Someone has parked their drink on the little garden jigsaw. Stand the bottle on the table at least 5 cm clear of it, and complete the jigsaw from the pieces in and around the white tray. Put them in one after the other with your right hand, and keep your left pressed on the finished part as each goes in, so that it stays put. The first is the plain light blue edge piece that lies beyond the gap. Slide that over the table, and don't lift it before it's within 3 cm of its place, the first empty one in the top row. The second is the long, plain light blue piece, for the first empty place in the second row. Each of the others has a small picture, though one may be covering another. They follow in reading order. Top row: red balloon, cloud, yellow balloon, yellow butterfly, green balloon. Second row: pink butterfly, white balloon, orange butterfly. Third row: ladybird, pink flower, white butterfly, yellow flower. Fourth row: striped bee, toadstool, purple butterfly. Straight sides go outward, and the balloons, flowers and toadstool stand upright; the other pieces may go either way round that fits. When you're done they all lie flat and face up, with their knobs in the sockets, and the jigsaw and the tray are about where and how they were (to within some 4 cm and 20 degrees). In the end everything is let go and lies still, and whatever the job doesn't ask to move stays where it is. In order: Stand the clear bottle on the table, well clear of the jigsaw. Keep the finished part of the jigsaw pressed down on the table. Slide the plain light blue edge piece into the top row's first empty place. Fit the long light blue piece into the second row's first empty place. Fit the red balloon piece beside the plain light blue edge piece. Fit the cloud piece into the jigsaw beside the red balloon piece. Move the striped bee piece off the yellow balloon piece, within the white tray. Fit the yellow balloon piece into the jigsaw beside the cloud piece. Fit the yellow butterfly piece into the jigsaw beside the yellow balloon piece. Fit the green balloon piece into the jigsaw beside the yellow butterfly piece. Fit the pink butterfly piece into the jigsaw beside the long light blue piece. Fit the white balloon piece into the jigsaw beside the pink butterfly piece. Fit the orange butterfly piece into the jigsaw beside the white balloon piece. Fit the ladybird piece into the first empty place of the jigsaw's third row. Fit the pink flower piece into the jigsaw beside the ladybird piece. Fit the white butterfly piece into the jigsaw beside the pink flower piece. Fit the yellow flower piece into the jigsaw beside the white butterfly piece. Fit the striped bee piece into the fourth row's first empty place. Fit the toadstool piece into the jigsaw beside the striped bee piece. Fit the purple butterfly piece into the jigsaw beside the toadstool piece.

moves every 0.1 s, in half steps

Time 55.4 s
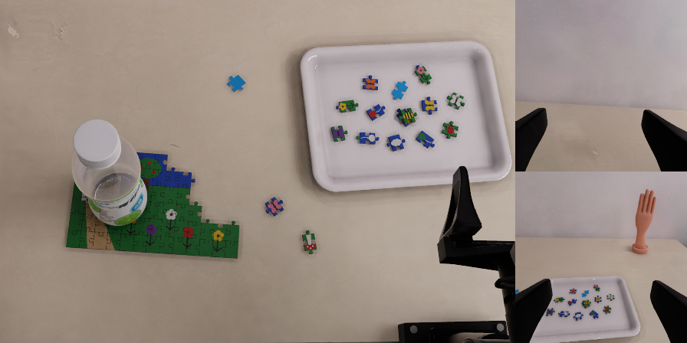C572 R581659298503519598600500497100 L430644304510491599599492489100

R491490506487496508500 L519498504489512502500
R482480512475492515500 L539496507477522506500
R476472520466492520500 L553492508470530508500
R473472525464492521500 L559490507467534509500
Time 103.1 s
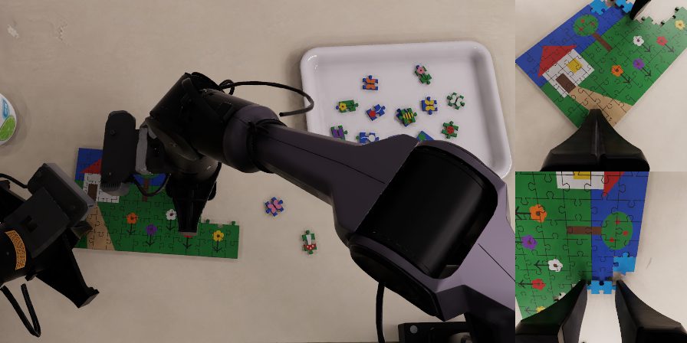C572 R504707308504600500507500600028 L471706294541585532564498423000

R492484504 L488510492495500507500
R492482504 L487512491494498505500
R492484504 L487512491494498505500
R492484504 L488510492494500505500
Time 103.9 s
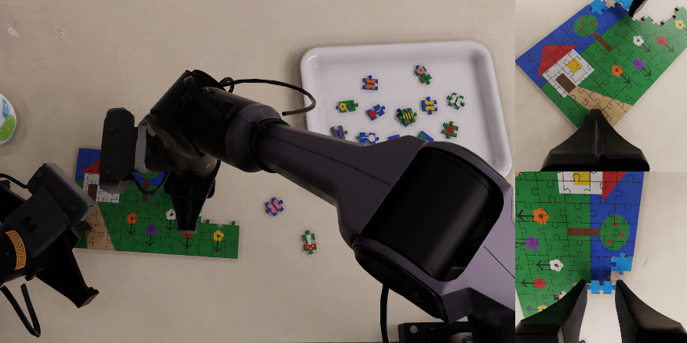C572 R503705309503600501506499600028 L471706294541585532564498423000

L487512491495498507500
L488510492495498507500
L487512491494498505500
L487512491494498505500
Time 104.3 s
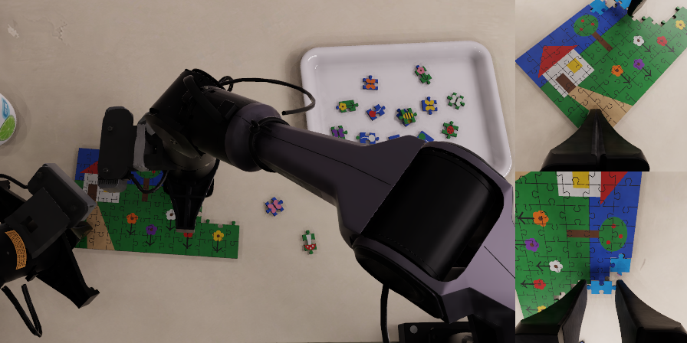C572 R503705309502600501506499600028 L471706294541585532564498423000

L488510492494500505500
R506504499 L487512491494500505500
R509508497500502500500 L488512489495500507500
R512508496 L490510490495500507500
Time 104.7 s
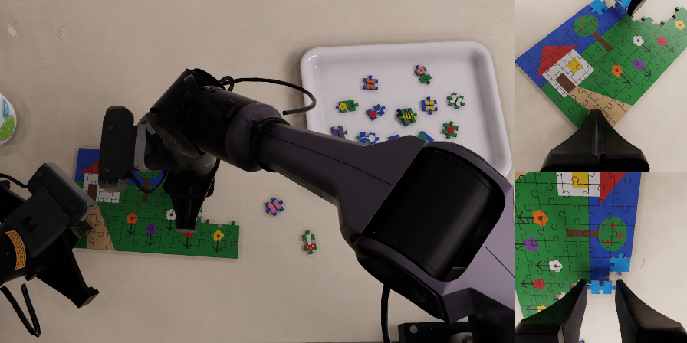C572 R503705309502600501507498600028 L471706294541585532564498423000

R516510494 L487512491495500507500
R519512494 L487512491494498505500
R517512497 L488510492494498505500
R512510496 L487512491494500505500
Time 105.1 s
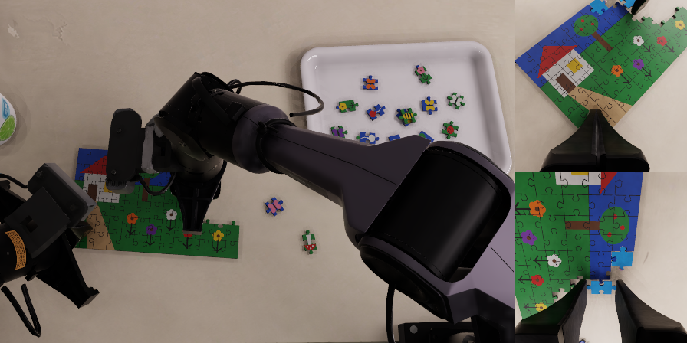C572 R505706309502600501507499600028 L471706294541585532564498423000

R507506497 L487512491495500507500
R505506496 L490510490495500507500
R505504496 L487512491495500507500
R505504496 L487512491494498505500
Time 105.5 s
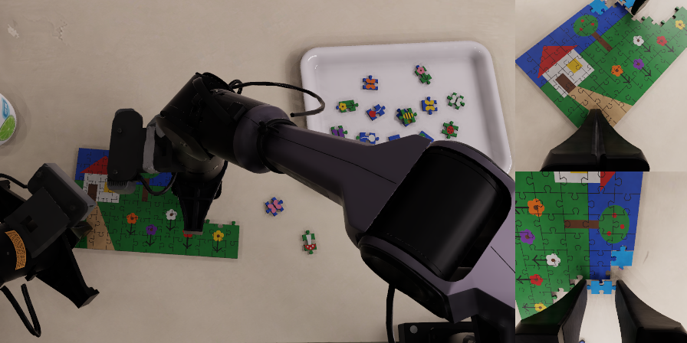C572 R505706309502600501507499600028 L471706294541585532564498423000

R505504496 L488510492494498505500
R504504498 L487512491495500507500
L487512491495500507500
L488510492495500507500
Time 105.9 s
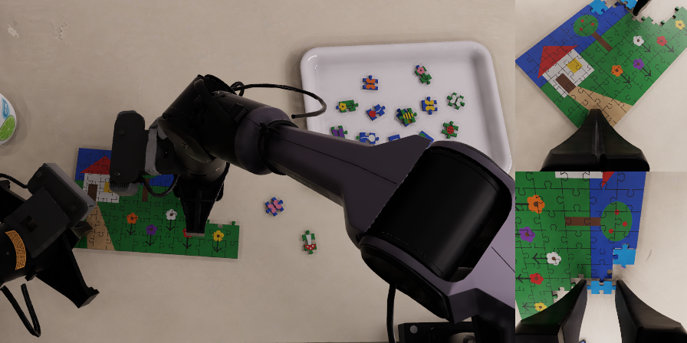C572 R506707308502600501507499600028 L471706294541585532564498423000

L487512491494498505500
L487512491494498505500
L488510492495500507500
L487512491495500507500
R500500500500500500505 L487512491495500507500
R500500500500500500505 L488510492495498507500
L487512491495498507500
L487512491494498505500
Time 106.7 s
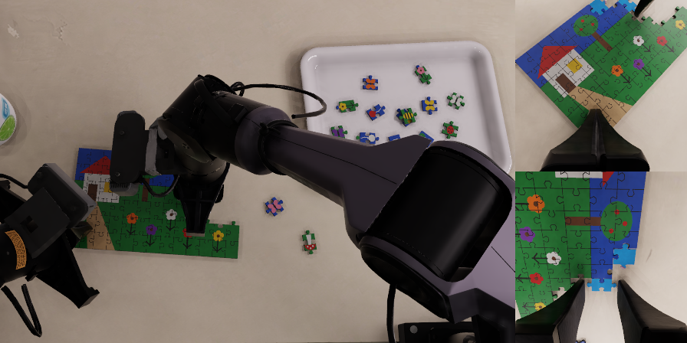C572 R506707308502600501507499600032 L471706294541585532564498423000

L487510491494498505500
L487512491494500505500
R500484500 L487512491494500505500
R500468500 L490510490495500507500
